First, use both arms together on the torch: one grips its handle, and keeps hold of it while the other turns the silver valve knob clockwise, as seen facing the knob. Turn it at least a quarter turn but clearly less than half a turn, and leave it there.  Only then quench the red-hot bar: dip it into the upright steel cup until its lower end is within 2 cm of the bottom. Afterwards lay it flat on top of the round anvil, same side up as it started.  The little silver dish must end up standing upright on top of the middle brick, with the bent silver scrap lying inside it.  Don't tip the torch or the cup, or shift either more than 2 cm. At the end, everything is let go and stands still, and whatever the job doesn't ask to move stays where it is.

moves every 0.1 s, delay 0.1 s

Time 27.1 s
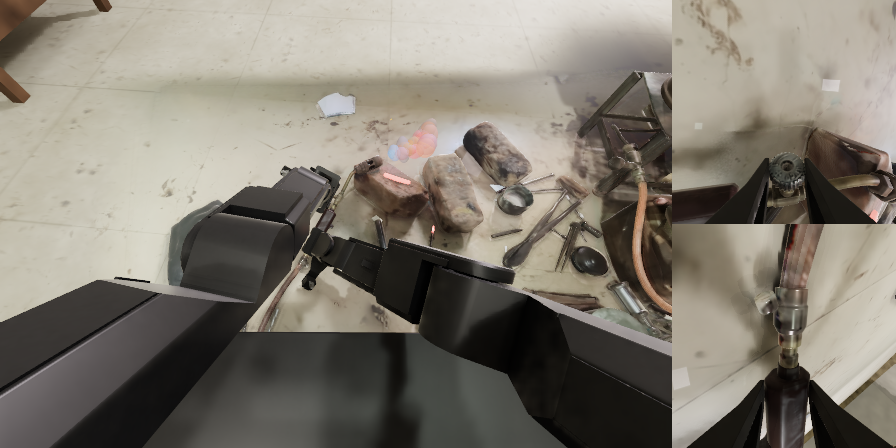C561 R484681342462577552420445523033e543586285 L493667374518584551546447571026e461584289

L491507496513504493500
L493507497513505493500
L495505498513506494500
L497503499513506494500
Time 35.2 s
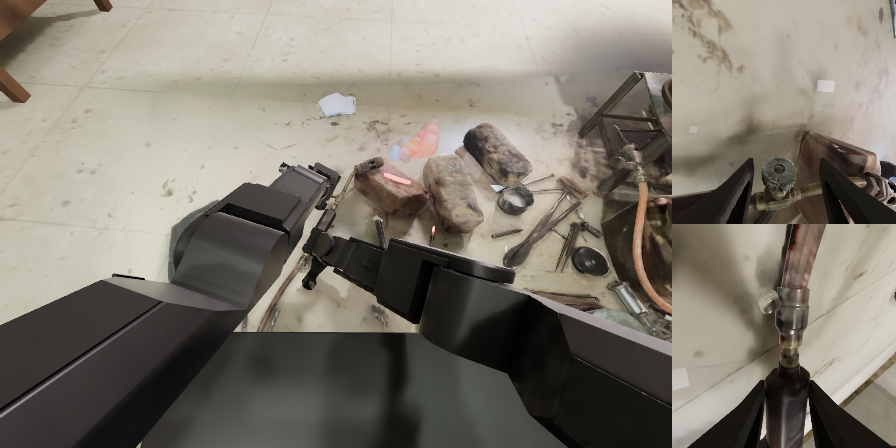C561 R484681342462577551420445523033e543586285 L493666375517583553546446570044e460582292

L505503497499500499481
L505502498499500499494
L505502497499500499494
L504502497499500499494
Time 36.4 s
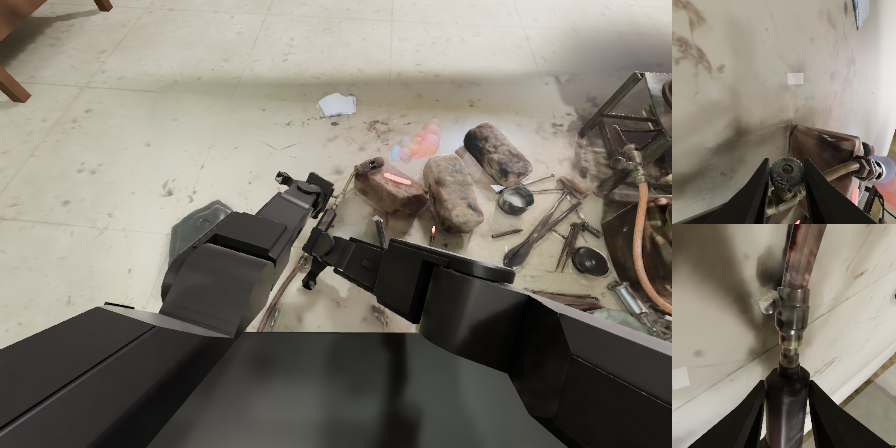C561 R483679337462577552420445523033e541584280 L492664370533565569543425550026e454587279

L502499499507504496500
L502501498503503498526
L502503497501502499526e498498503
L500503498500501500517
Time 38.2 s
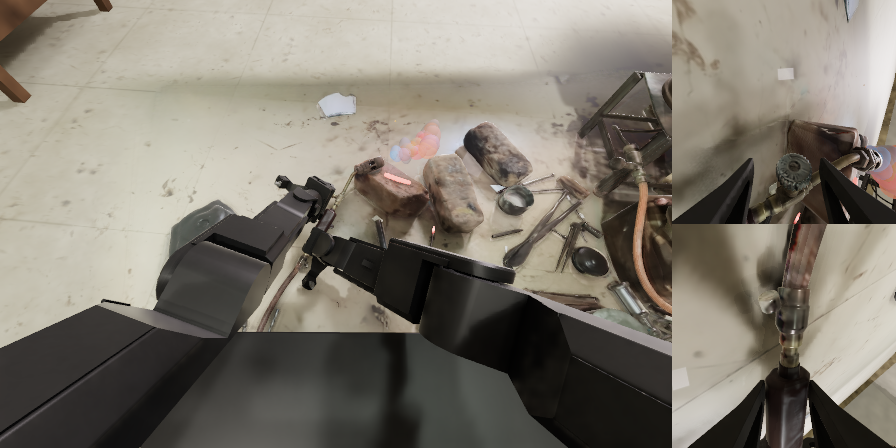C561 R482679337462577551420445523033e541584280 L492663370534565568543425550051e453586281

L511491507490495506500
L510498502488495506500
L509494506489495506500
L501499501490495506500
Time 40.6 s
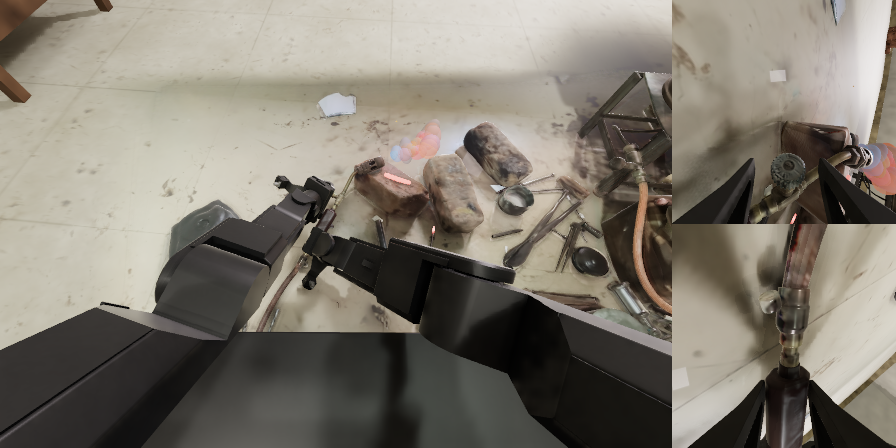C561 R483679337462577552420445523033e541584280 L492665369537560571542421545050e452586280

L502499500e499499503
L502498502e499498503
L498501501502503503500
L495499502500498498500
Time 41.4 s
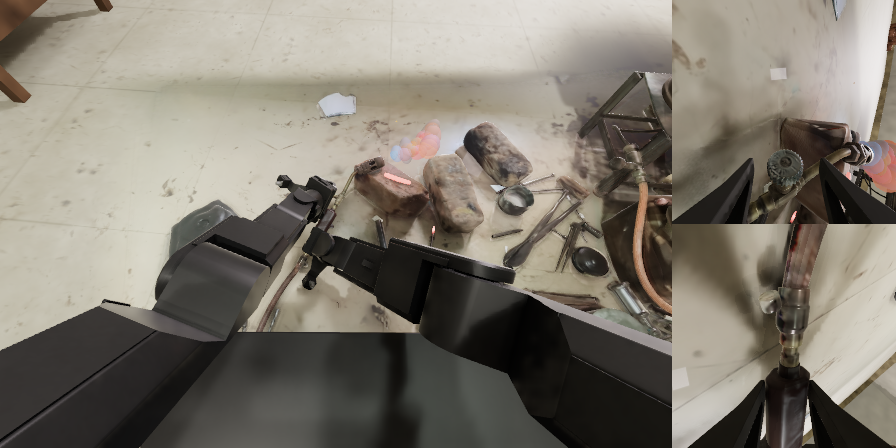C561 R483679337462577552420445523033e541584280 L493664369539559571542421544050e452586280

L500503499
L499503498
L499502499
hold
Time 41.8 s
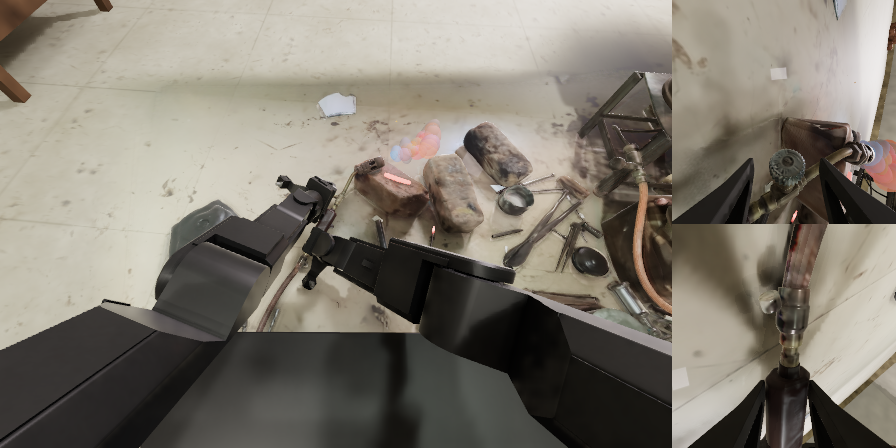C561 R483679337462577552420445523033e541584280 L493664369538560570542421544050e452586280

L501499502
hold
hold
L498502500
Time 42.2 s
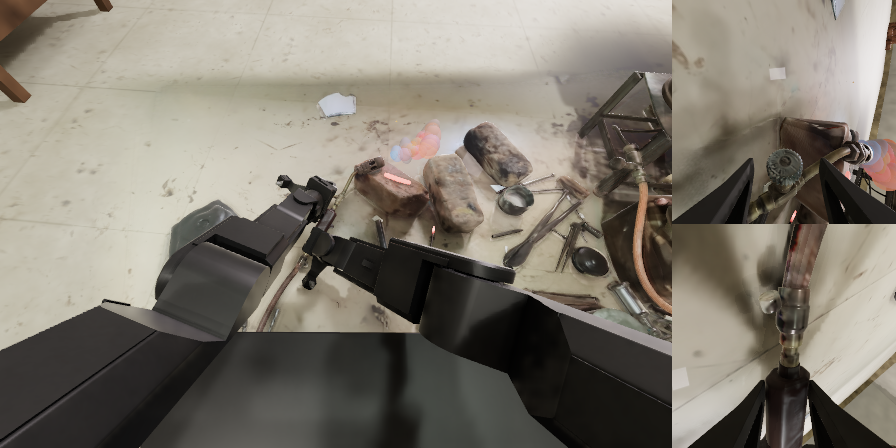C561 R483679337462577552420445523033e541584280 L493664369539559571542420543050e452586280

hold
R499501500 L492497500500500500505
L486492499500500500505
L480479505503500499507
L477481501503499500504
L485485502503499500500
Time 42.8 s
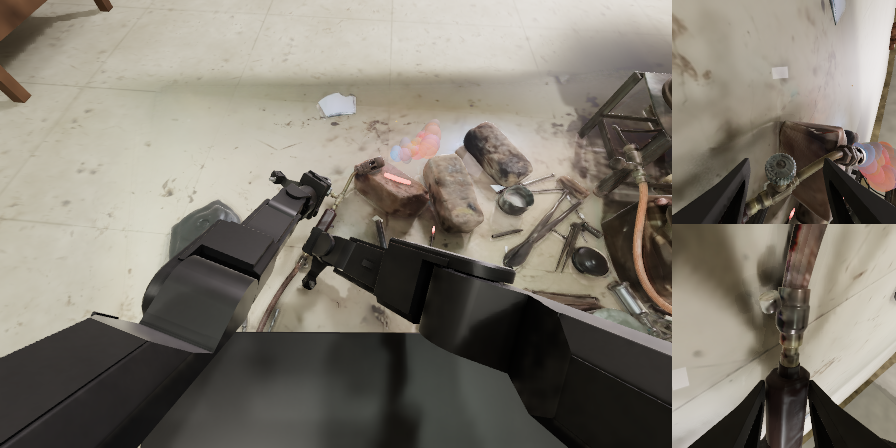C561 R483679337462577552420445523033e541584280 L489661369538561570543422545057e448589276

R500501500500500499539 L492483504503500499500
R501501500500500499539 L494483505
R500501500500500500535 L490484504
R498500500500500501515 L489488502
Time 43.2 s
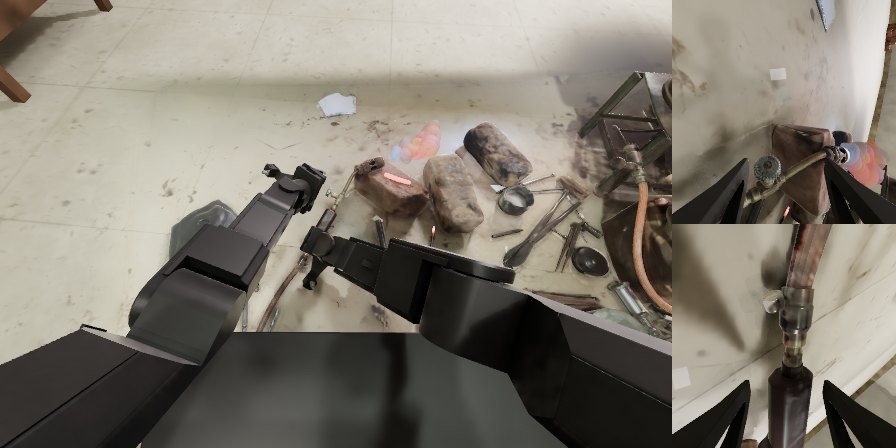C561 R483679337462577551420445523062e541584280 L486655371539560570543421543058e444591273

L491491501
L493495500
R499501499 L492495500
R501502499 L491495500
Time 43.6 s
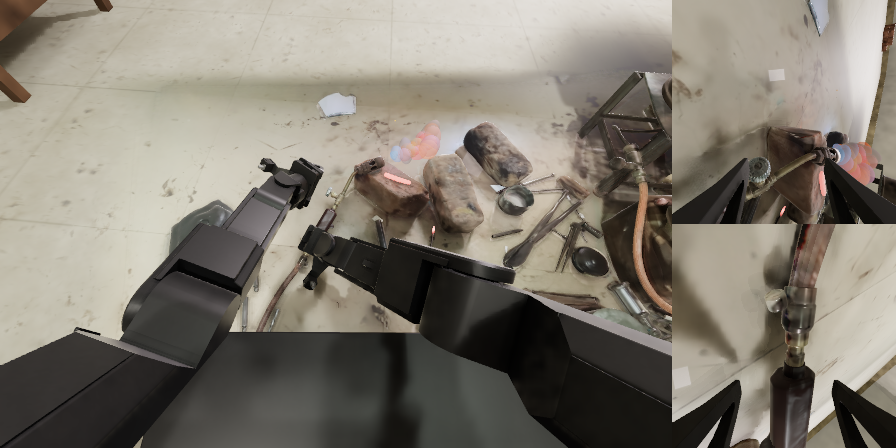C561 R483679337462577551420445523070e541584280 L485652372539559571543421543058e442591272

R502502499 L491493501
R504503499 L491493501
R504503499 L493496500
R503503498 L493499499
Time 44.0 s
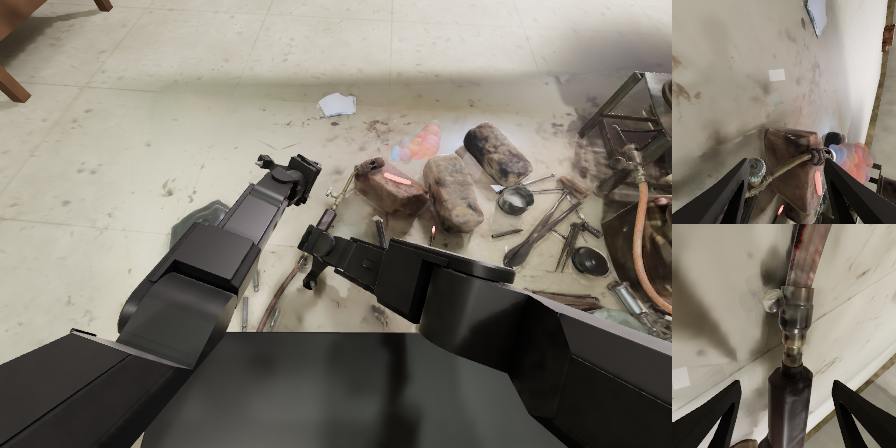C561 R483679337462577552420445523070e541584280 L484649373539559571543420543058e441591271

R503503498 L494502497
R502503498 L494502497
R502502498 L494502497
R503503498 L494501498
R502503498 L495501499
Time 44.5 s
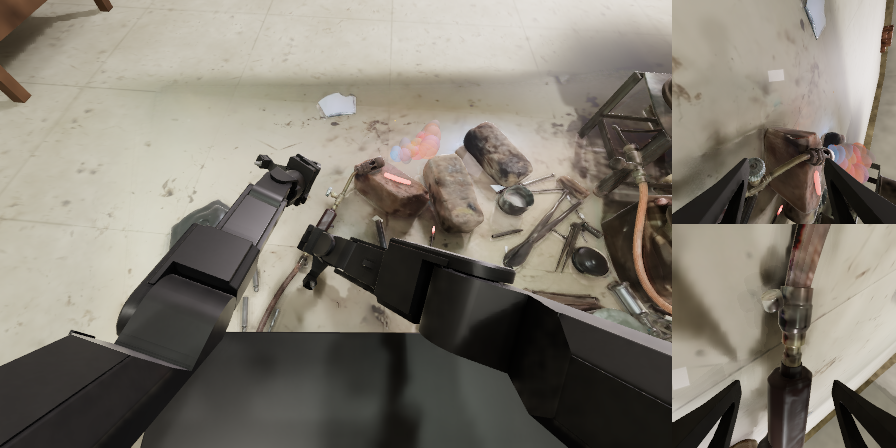C561 R483679337462577552420445523070e541584280 L483649372539559571543420543058e441591271

R504503498
R503502499
R502501500
hold
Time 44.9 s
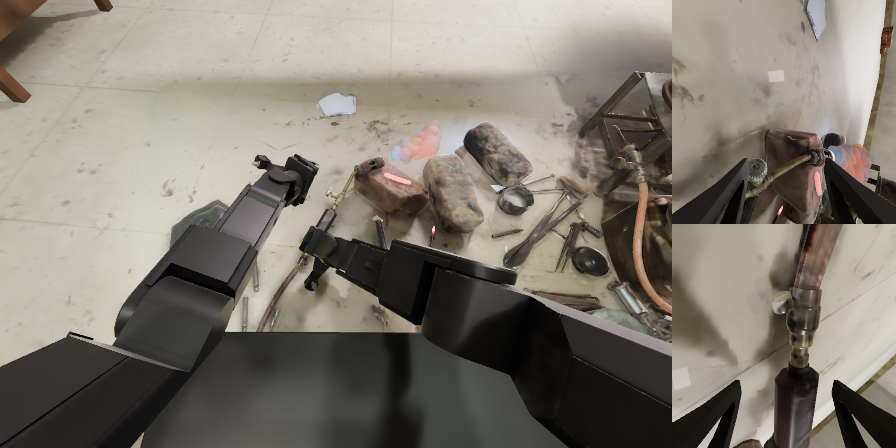C561 R484680337462577551420445523070e542585280 L483649372538559571542420543058e440591270

R498500500 L500502499
hold
hold
hold
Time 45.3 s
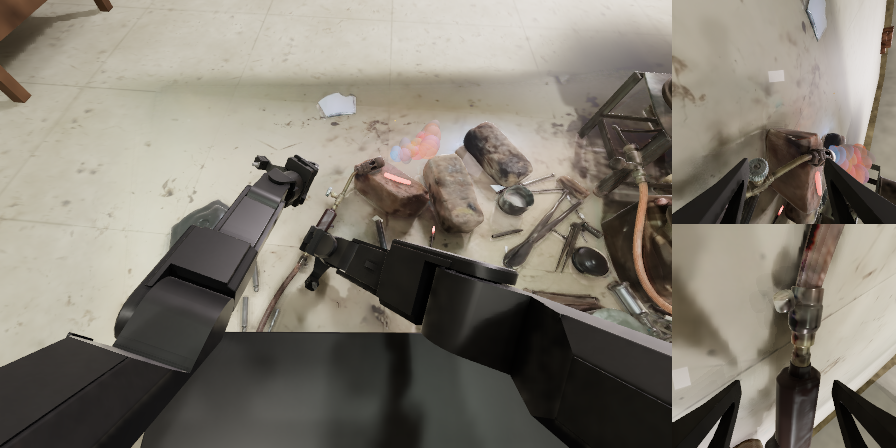C561 R484680337462577551420445523070e543585280 L482649372538559571542420543058e440591270

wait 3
R502495497 L495496495493504497500
R505491493 L491491490486508495500
R506487491 L480479490481511494500
R508487491 L479473488477514493500
R506482490500500502500 L472460488486515502500
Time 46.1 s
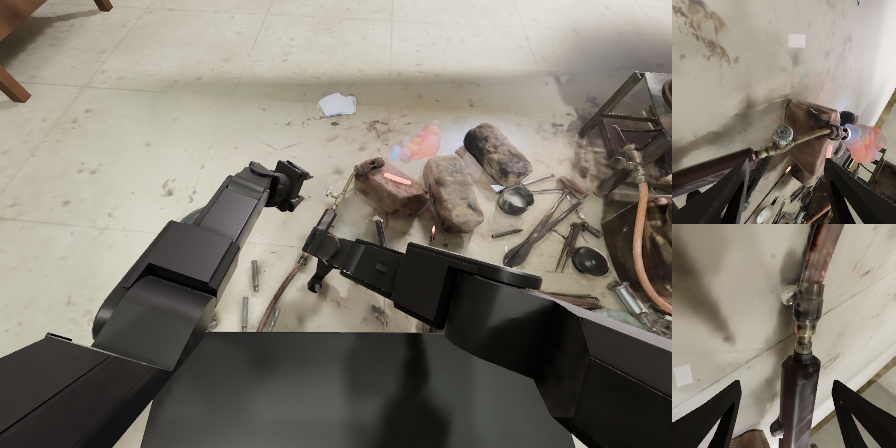C561 R487677334464578552419446523070e551587278 L478650362553572546541431560058e433589270

R505477491500501503500 L468453485495515510500
R512464501496512508495 L470459476509513519500
R520453512492522513495 L474466473520510525500
R522441523492526516490 L484472465522511526500
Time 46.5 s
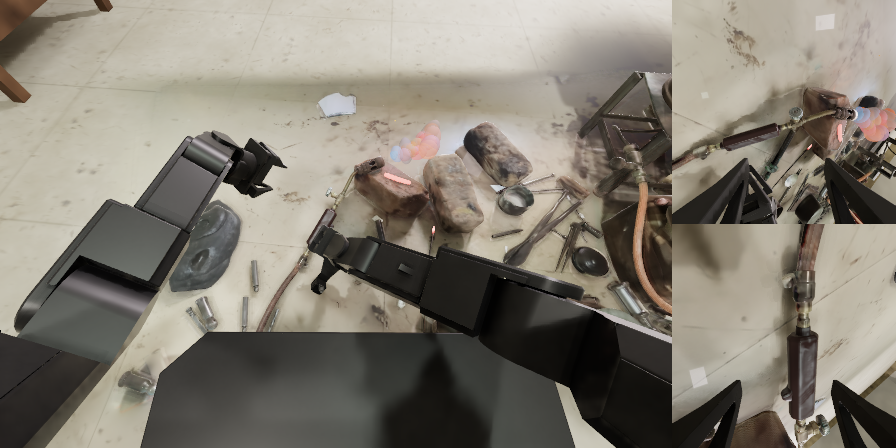C561 R494666332467579551428444540065e565588275 L461632355541582540565443551058e415583268

R523438526492528516494 L486472464522511525500
R521440523492528516491 L484466470523510525500e471498466
R521444521493527516495 L482467469522509525500e472495467
R518458517495520512494 L486472465520509523500
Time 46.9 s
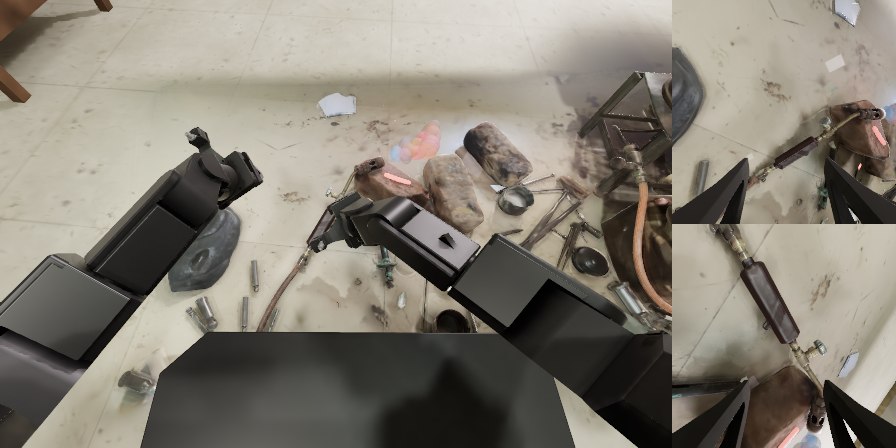C561 R502647340472580553457441568054e574590271 L451623345516579560586459531058e403582255

R512470514497513508500 L484473465520510525500
R504486506498506504500 L482473467519509524500
R497494502499502503500 L484476468518508523500
R494499498 L490485475513507517500
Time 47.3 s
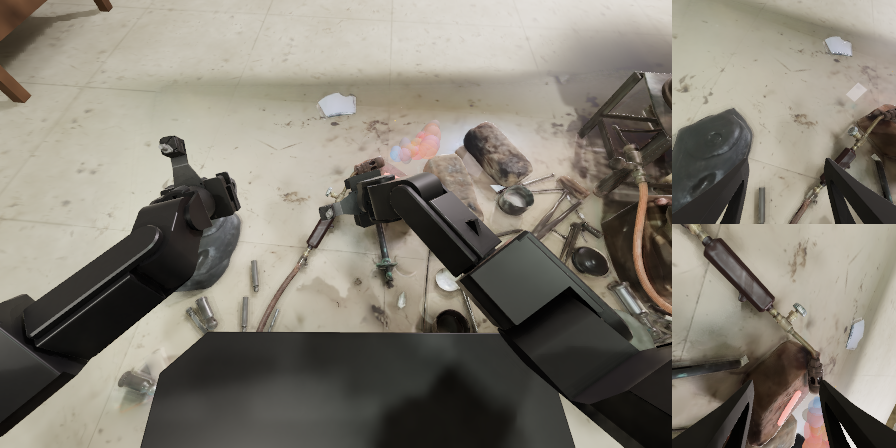C561 R509637344475580554473440576050e575591268 L441610334497559580598487514058e392577244

R495499498 L495493481507505511500
R496499499 L498497491503502505500
R495499499 L502500496
R496500499 L503502498
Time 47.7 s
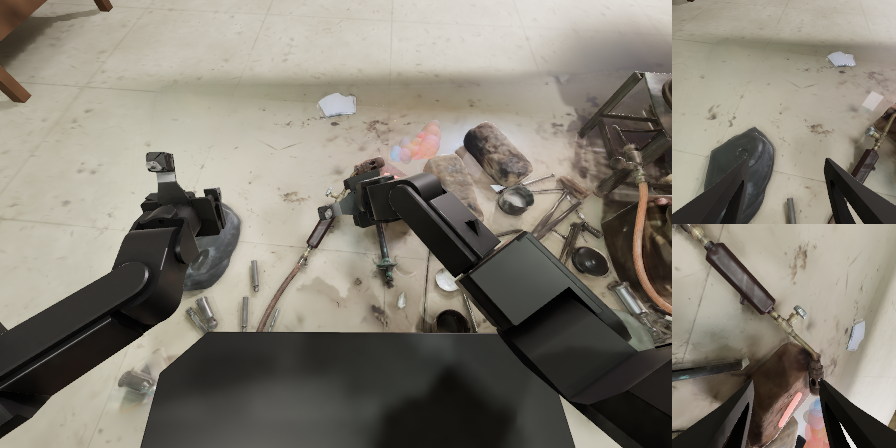C561 R508637344474580554474441576050e575592268 L438606328493550586600500508058e387573240

R498500499 L503503498
L503503498
L503503498
L502502499
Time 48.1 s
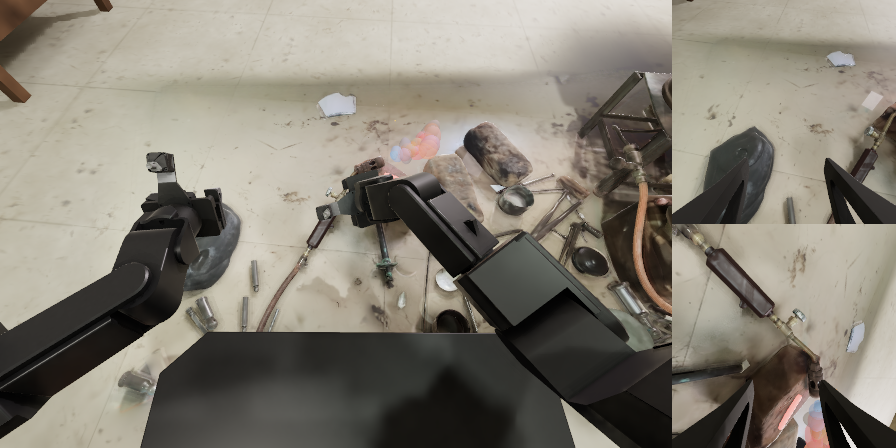C561 R507636344473580553474441576050e574592268 L438607328493550586600499508058e387573240

L501502500
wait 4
R504504500499501500500e502501499
R513511499496503501500e507500498
R528521498492506503500e516499496
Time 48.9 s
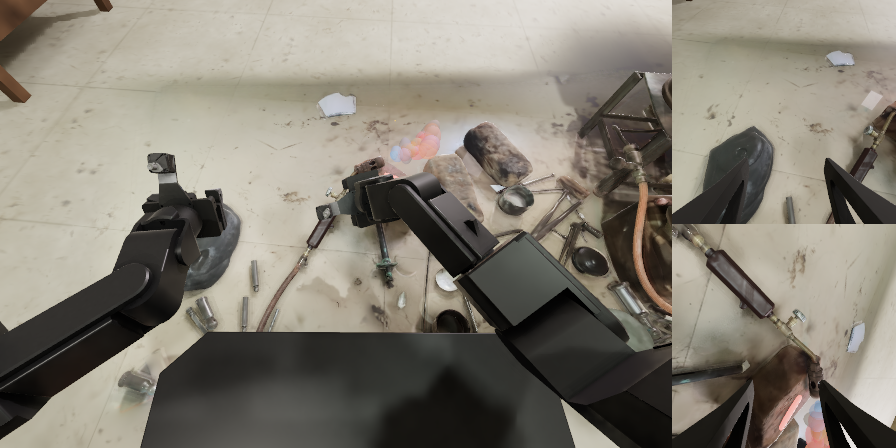C561 R507636343472580553476441577050e575592267 L438607328493550586600499508058e387573240

R548532497488509503500e526497494
R571543496484514503500e535494492
R582545495482518504500e540492490
R588541494482521506500e541490489
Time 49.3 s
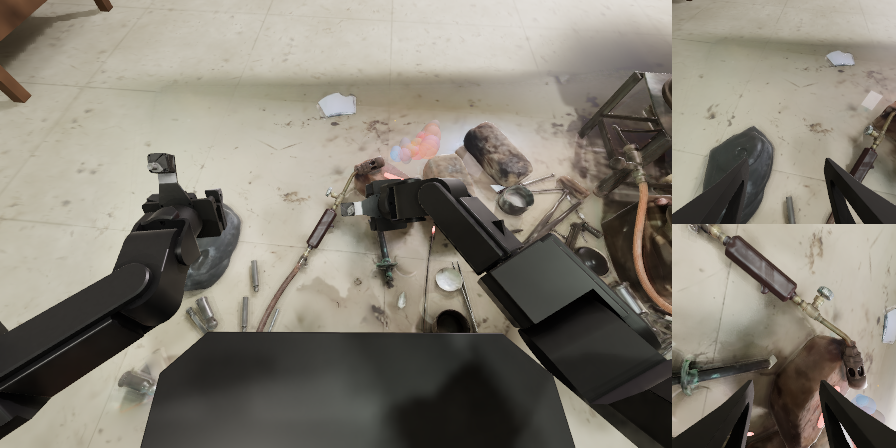C561 R524647341469586540495456590050e585590264 L438607328493550586600499508058e387573240

R595536494483524508500e543487487
R604530493484527509500e545484485
R610523493485529510500e546482484
R612515495488531510500e544479483
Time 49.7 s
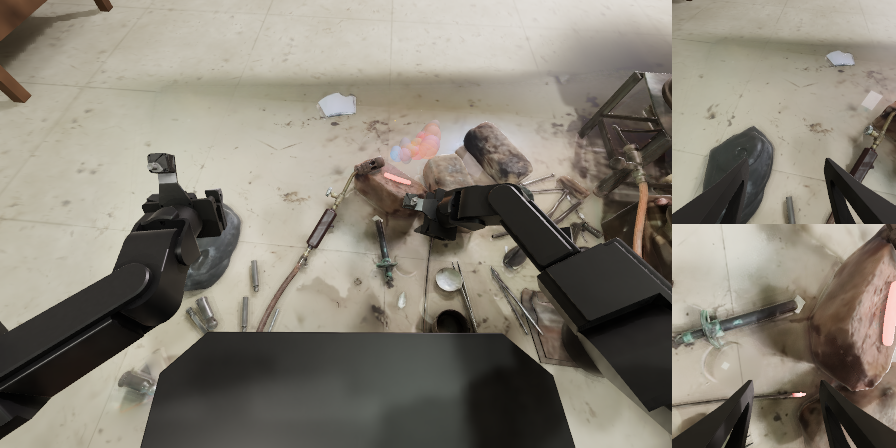C561 R557655339464587533532479592050e601584259 L438607328493550586600499508058e387573240

R612506496492532510500e541478483
R610499495494531509500e539477483
R607494493496530508500e535477483
R599489494499529507500e530477485
